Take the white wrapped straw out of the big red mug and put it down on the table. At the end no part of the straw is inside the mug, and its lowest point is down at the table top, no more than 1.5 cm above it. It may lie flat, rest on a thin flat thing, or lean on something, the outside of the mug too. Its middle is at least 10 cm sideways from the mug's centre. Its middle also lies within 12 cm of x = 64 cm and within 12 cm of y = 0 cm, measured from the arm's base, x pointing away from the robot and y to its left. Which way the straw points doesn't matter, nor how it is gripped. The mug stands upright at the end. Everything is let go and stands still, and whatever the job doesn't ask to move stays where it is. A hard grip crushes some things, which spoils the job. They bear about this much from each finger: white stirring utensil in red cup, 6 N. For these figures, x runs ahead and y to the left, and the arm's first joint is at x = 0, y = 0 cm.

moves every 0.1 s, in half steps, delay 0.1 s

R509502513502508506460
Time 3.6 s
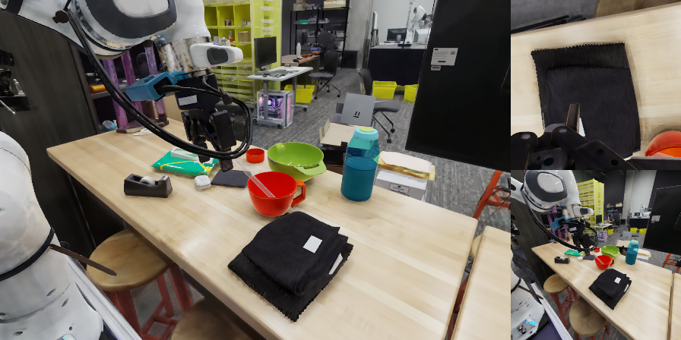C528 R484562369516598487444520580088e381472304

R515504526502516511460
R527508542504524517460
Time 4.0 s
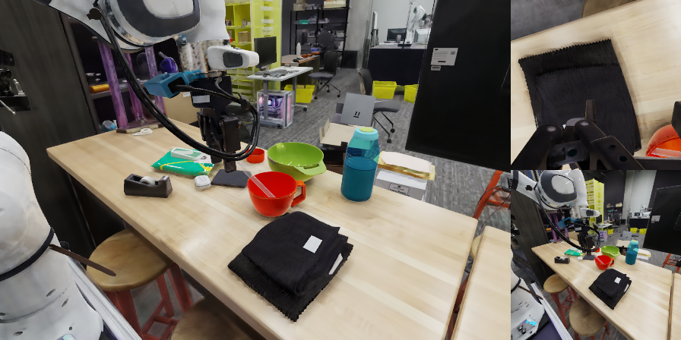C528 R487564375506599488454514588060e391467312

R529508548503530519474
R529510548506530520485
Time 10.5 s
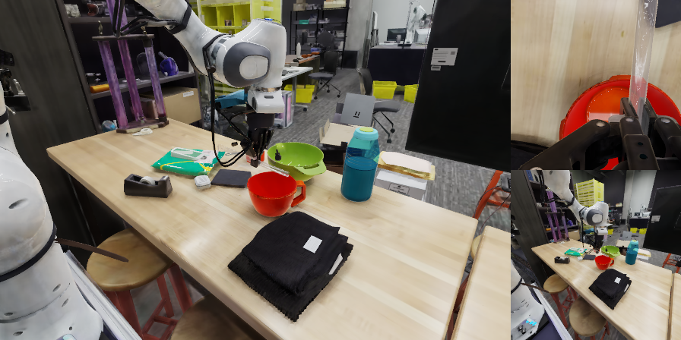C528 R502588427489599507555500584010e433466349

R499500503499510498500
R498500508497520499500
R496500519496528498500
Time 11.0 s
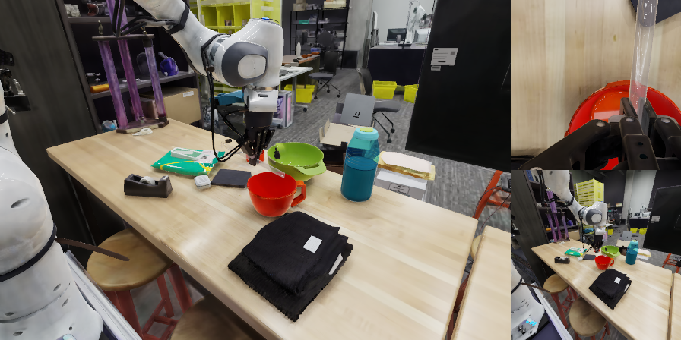C528 R501588429490599507569501572010e433466349

R497504535495536496500
R497502535496536498500
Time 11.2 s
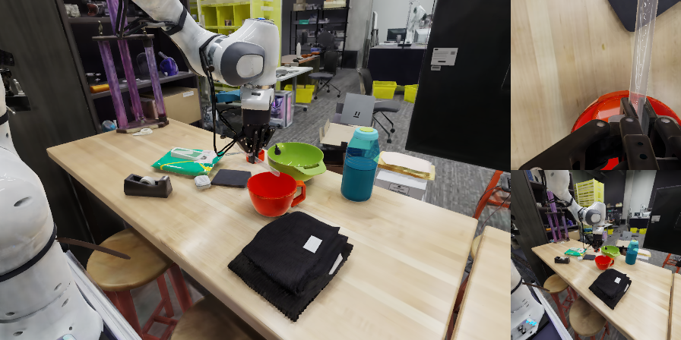C528 R500588433492599507579502561010e433467351

R497502535496538498500
R498502534494538499500
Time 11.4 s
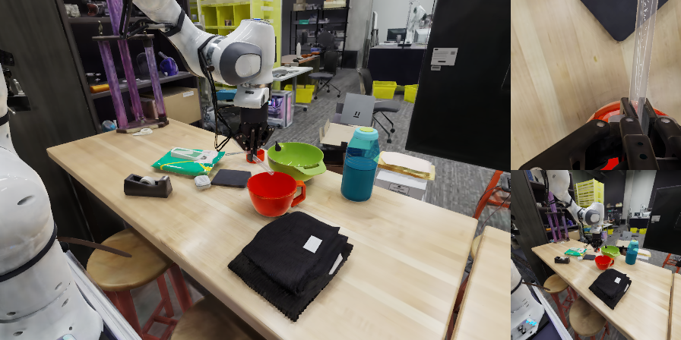C528 R499588436493600507587502549010e434467353

R496504534493536497500
R497506528493536497500
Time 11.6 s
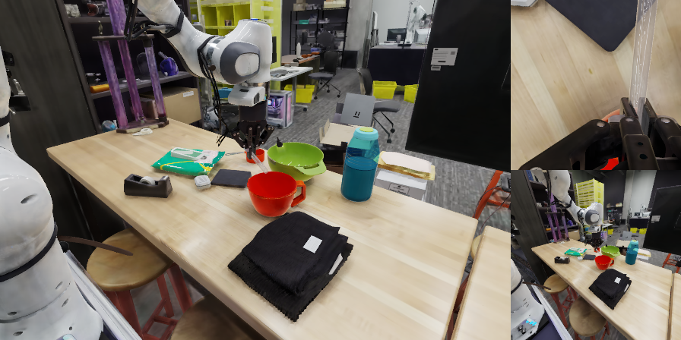C528 R499589440495600506593503536010e434468355

R499506524495538496500
R500506522496538498500
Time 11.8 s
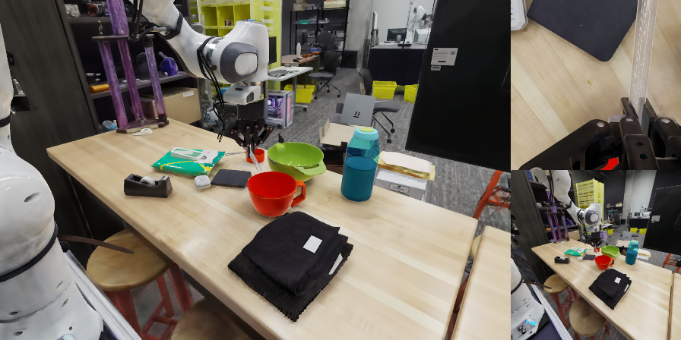C528 R498589443496600505598503522010e435469356

R501508521496538498500
R501514516496538498500
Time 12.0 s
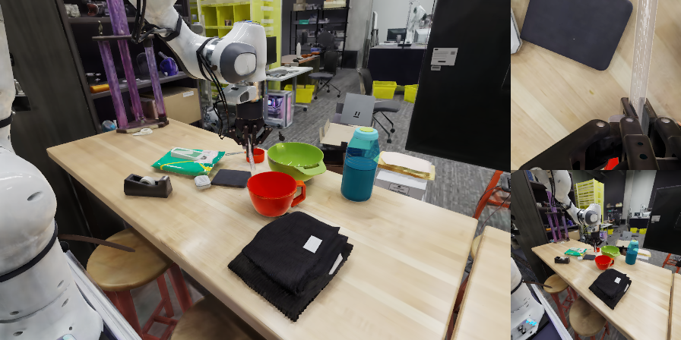C528 R498590445497600504599502511010e435470358

R501516513493536497500
R502522511495534496500
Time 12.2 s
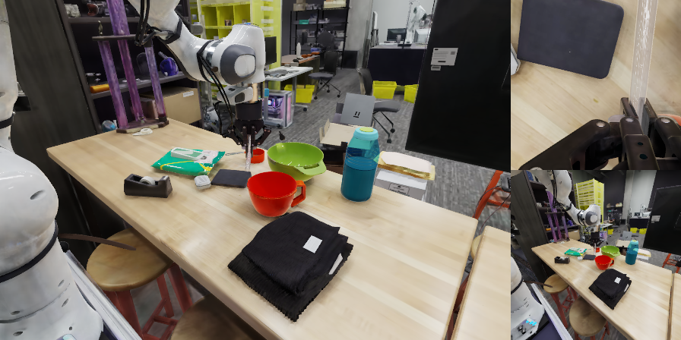C528 R497591446498600503600502496010e435471359

R503528508496530498500
R503544505497520499500
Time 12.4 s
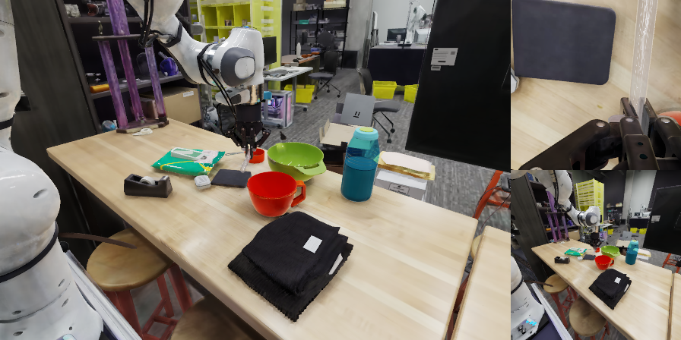C528 R497594448499600501598501480010e436472362

R505552504499514498500
R507560503499506498500
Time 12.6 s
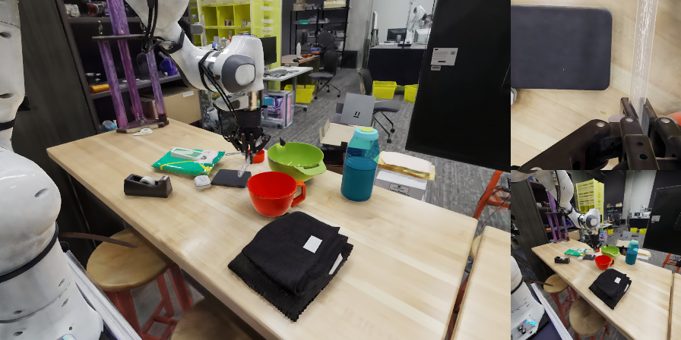C528 R497597448499600501597501474010e437473364

R509556499
R512548500e498520534
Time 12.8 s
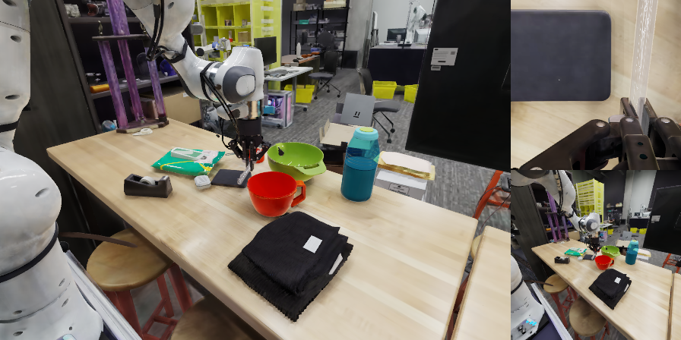C528 R498605448499600500596500471010e439476367

R510538501e492516531
R503530505
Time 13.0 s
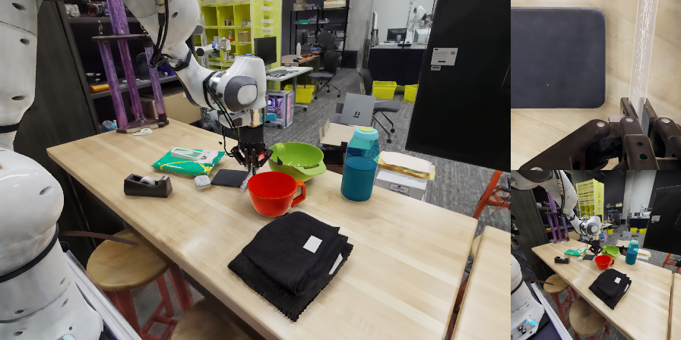C528 R499610447500600500596500471010e439477370

R506524501
R509518499
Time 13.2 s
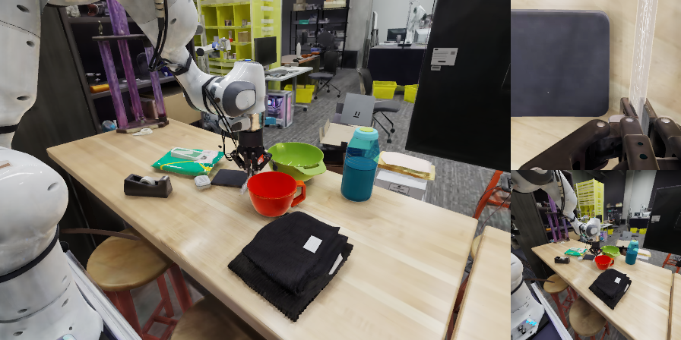C528 R499612448500600500596500472010e439479372

R504516502
R500514504e487508518
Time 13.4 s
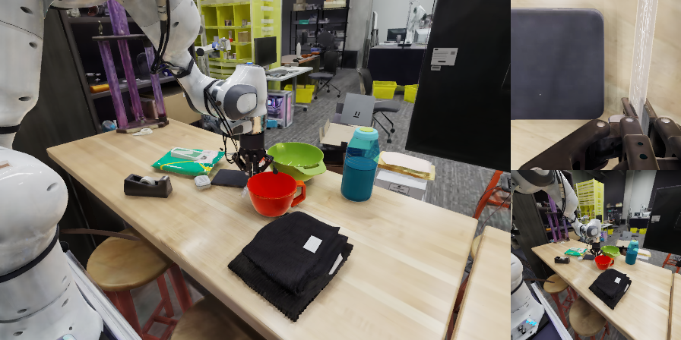C528 R500615447500600500596500471010e439480374

R502516503e485508521
R500514504
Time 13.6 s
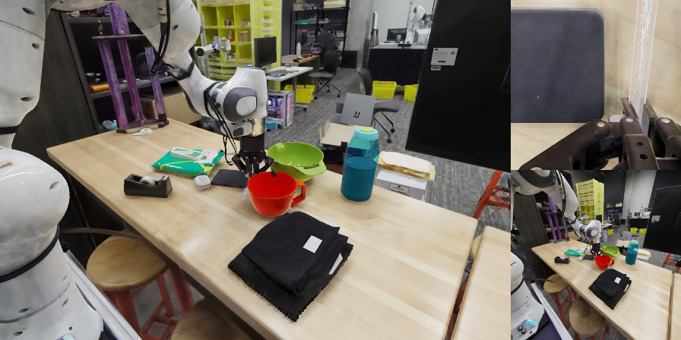C528 R500616447499600500596500471010e439480375

R503516501
R506508498
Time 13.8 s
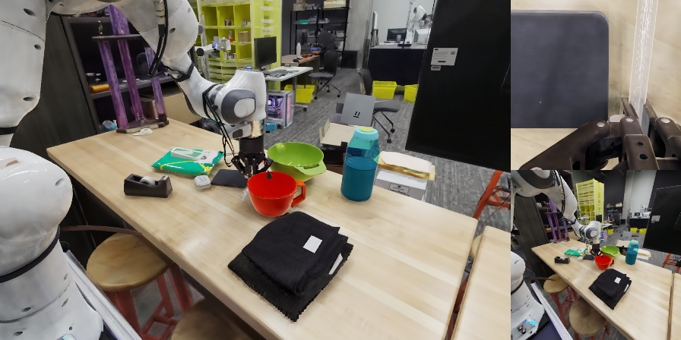C528 R499618448500600500596500471010e438481377

hold
Re492502505
